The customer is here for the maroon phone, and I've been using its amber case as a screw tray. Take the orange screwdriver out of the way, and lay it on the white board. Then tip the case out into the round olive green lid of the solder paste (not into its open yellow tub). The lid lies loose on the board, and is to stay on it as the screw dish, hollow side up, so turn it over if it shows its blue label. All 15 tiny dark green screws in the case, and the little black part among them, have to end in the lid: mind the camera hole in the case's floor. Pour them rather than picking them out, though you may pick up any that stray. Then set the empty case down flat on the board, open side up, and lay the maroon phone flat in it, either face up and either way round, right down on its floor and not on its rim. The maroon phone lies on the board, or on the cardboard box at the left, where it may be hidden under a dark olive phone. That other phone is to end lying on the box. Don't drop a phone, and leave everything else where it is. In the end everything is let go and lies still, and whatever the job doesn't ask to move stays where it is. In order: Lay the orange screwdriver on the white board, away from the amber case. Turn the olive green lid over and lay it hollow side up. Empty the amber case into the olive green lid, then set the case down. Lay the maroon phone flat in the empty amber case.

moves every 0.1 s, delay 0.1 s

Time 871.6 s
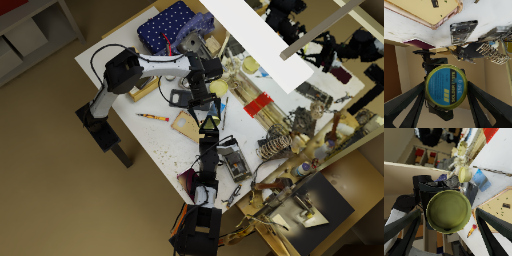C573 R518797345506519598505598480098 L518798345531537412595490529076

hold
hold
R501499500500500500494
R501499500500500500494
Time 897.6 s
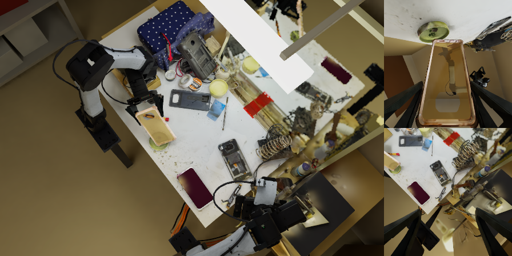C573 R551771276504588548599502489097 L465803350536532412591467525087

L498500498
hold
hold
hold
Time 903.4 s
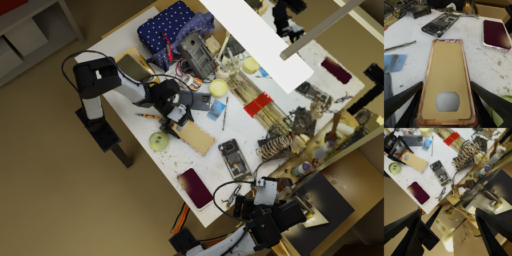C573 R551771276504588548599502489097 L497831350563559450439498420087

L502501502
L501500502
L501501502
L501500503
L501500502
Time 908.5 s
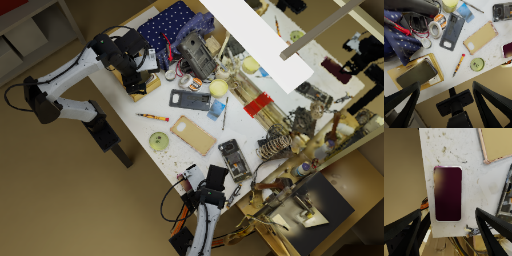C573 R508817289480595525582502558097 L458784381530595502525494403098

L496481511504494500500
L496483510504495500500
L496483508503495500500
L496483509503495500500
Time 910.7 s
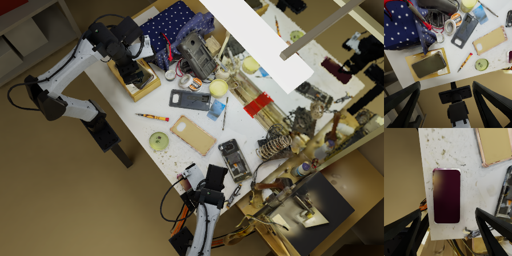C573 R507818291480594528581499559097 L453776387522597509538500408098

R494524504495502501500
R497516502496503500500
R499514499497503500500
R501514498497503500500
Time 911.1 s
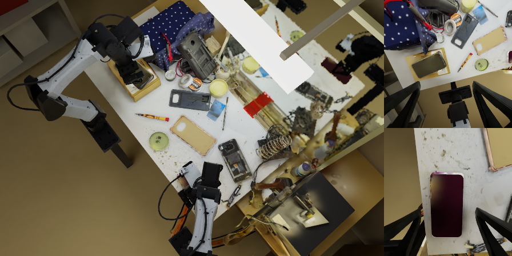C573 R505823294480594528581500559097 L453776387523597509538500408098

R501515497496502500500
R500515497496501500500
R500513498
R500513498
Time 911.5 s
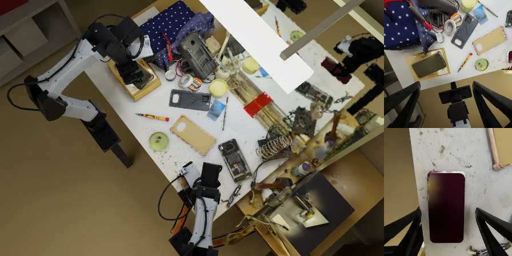C573 R505827294480594527581500559097 L453776387523597509538500408098

R501513498
R501511497497502501500
R501508497497502501500
R501505498
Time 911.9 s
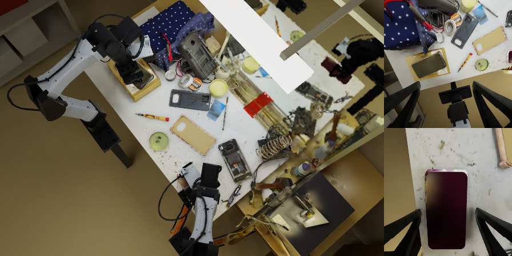C573 R505829294480594527581500559097 L453776387523597509538500408098

R501504498
R501504498
R501504498
R501503498
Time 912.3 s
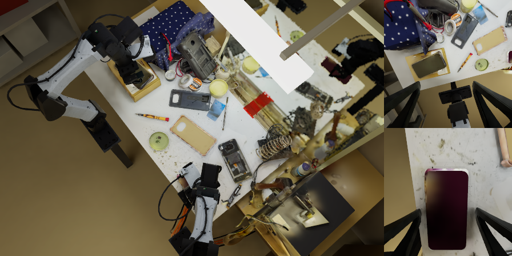C573 R505830293480594526581501558097 L453776387523597509538500408098

R501502499
hold
hold
hold
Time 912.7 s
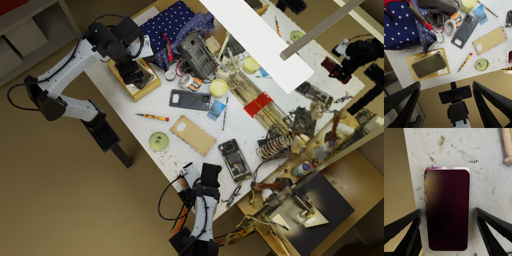C573 R505831293480595525582502558097 L453776387523597509538500408098

hold
R500500500500500500494
R500500500500500500494
R500500500501500500488
R500500500500500500488
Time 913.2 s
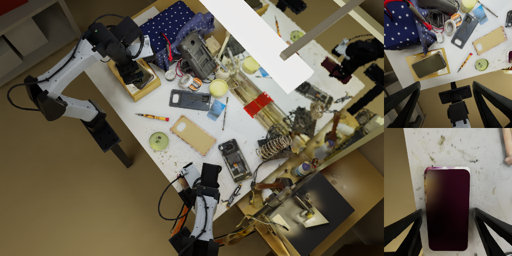C573 R505831293480595525582502558090 L453776387523597509538500408098

R500499500500500500488
R500499501500500500488
R500499501500500500488
R500499501500500500488
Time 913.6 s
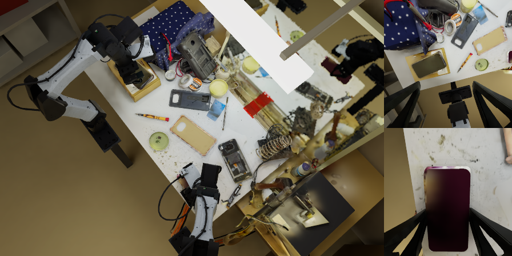C573 R505831293480595525582502558073 L453776387523597509538500408098

R500499501500500500488
R500499501500500500494
R500499501500500500494
R500490501503500499494
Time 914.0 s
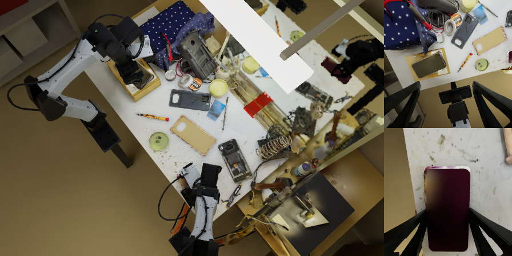C573 R505831293480595525582502558073 L453776387523597509538500408098

R500482502506500499504
R501470503507500498500
R501463506507500498500
R502470524506496499500
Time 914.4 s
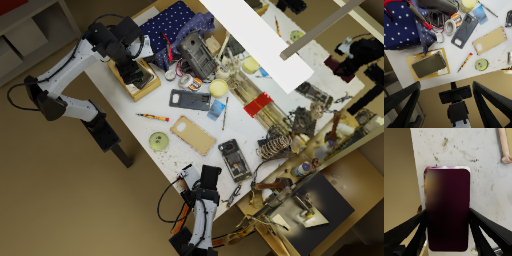C573 R505827291480595525582502558073 L453776387523597509538500408098

R503478544507492499500
R502487537505492499500
R499492536503490499500
R499491541504488500500
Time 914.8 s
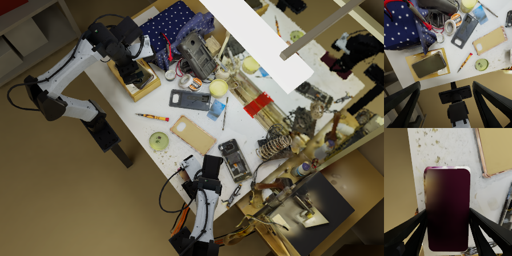C573 R506823299480595525580501560073 L453776387523597509538500408098

R498491546504487500500
R496491546504485501500
R495491546503485501500
R495491546504485501500
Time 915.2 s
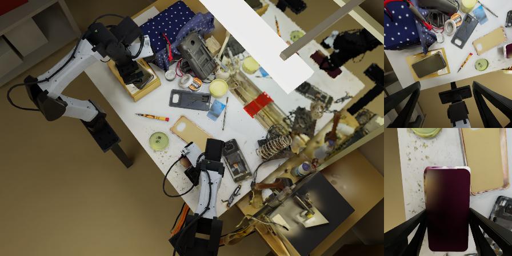C573 R508822312478595522575502566073 L453776387523597509538500408098

R492493544504486501500
R490494539504487501500
R488496534504489501500
R489495529503490501500
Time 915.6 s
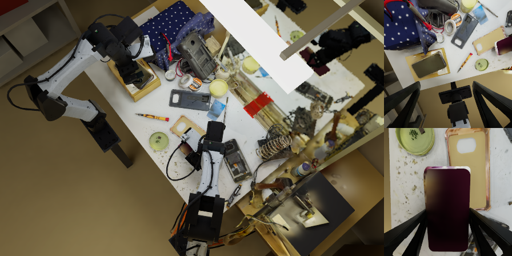C573 R508823325476595520568502573073 L453776387523597509538500408098

R490494522503492501500
R490495519504494501500
R489496516504495501500
R488497515503495501500
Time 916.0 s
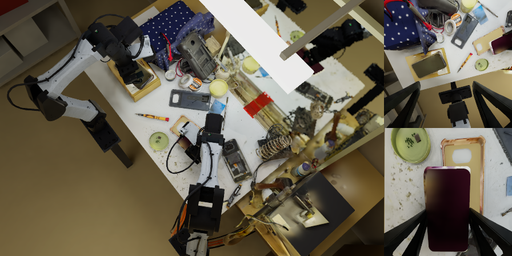C573 R507823330475595519565502576073 L453776387523597509538500408098

R489497515503496501500
R490496515503496501500
R490496514503496501500
R490496514503497501500
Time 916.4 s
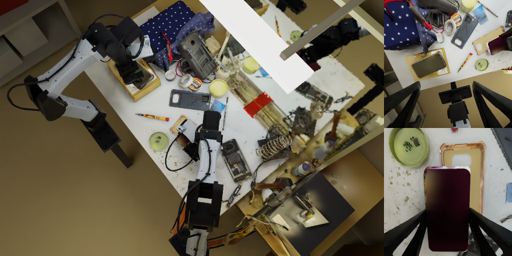C573 R505824333475595519564502577073 L453776387523597509538500408098

R491496511503497501500
R492495509503497501500
R493494508503498501500
R493494508503498501500
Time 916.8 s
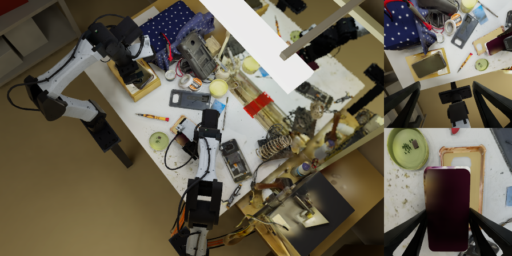C573 R504825334475595518563502578073 L453776387523597509538500408098

R493494508503498501500
R494494508503498501500
R495495507502498501500
R497497504
R498499502
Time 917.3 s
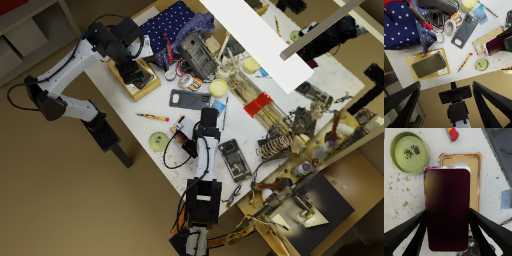C573 R503824336474595520562500579073 L453776387523597509538500408098

hold
hold
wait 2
R501501510503500498500
R502503520506499496500
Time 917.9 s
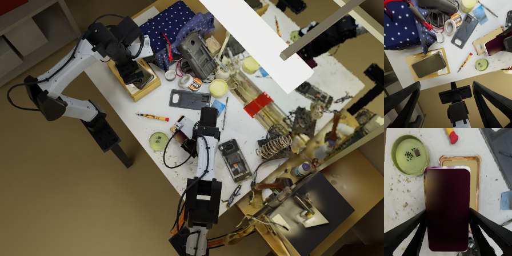C573 R503823336474594520562500579073 L453776387523597509538500408098

R502503518505500496500
R504504517505500494500
R506504517505501494500
R506503516505501494500
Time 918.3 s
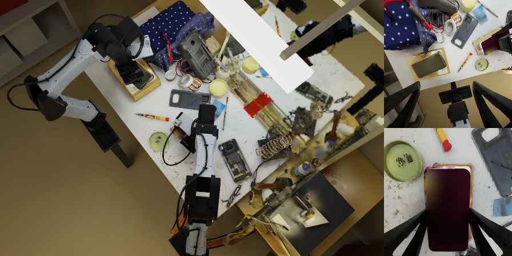C573 R502824342475594525560495579073 L453776387523597509538500408098

R506505508502501495500
R506508504501501496500
R505507503501501497500
R505507502501501497500
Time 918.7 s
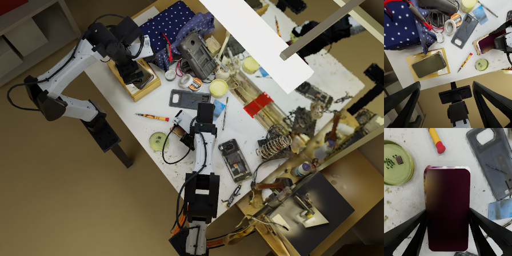C573 R502826345477593528560491579073 L453776387523597509538500408098

R504505498
R502505495
R501506493
R501506491
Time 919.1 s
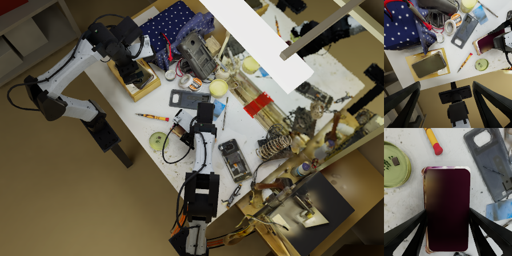C573 R502826346478593529560489579073 L453776387523597509538500408098

R503506492495501500500
R505506494493502502500
R506506498493502504500
R506505502494501505500
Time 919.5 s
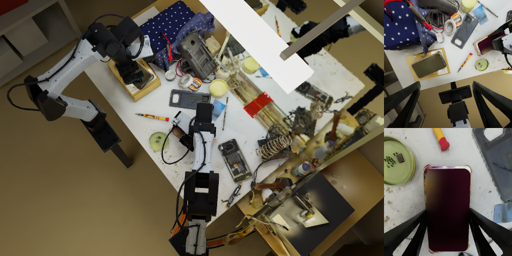C573 R501828344476594524559495580073 L453776387523597509538500408098

R507504500496501503500
R508503500
R508502499
R508502499
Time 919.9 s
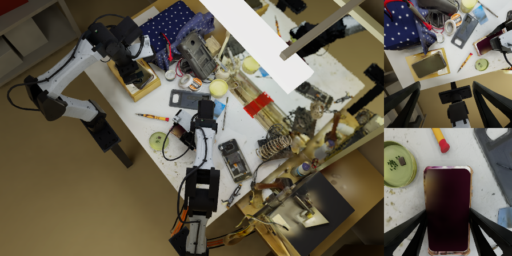C573 R501828345473594520560500580073 L453776387523597509538500408098

R508502499
R507502499
R505502499
R502501499
hold
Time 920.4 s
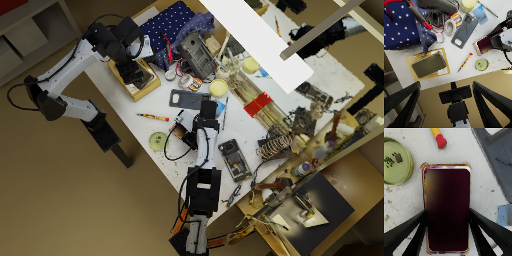C573 R502829344473594520560501580073 L453776387523597509538500408098

hold
R501500498
R501501496
R501501496
R501501496
R500500496
R500500496
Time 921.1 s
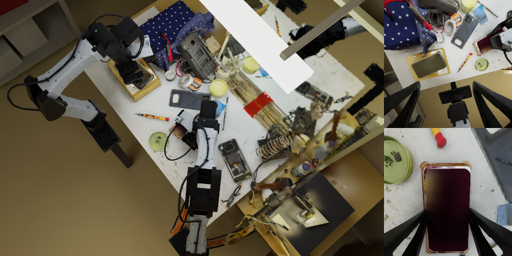C573 R503829344473594520560500580073 L453776387523597509538500408098

R500500497
R500500497
R500499497
R500499497
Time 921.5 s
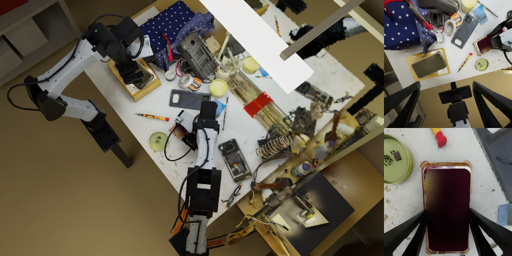C573 R503829344473594520560500580073 L453776387523597509538500408098

R500499497
R500500498
hold
hold
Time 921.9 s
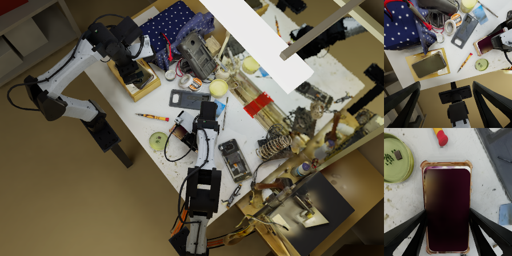C573 R503829344473594520560500580073 L453776387523597509538500408098

hold
R500499500500501500526
R500499500500501500526
R500500500500500500515
R500498502
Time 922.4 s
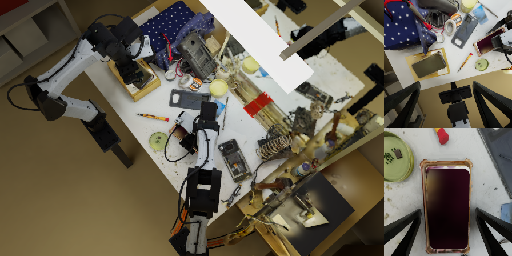C573 R503829343473594520560500580097 L453776387523597509538500408098

R500498502
R500498502
R500488503503500500500
R500479502505500500500
R500467503505500500500
R500460502504500500500
R500460491502500500500
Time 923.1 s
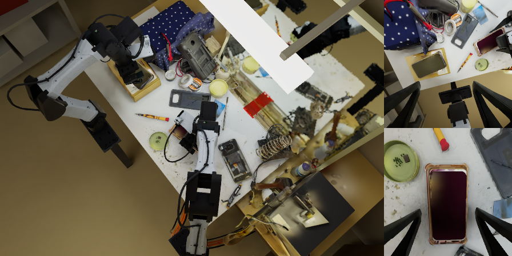C573 R503824342473594521560499580097 L453776387523597509538500408098

R501459483502500500500
R502460475501500500500
R502465471
R501482480
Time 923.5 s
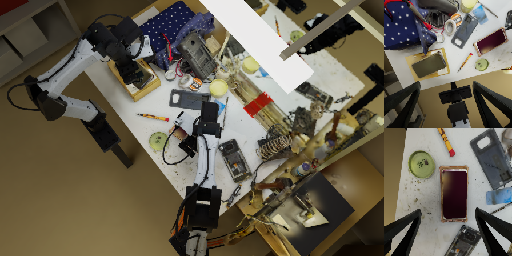C573 R503810335474594521561499579097 L453776387523597509538500408098

R500495491
R500503498
R500505498
R500505498
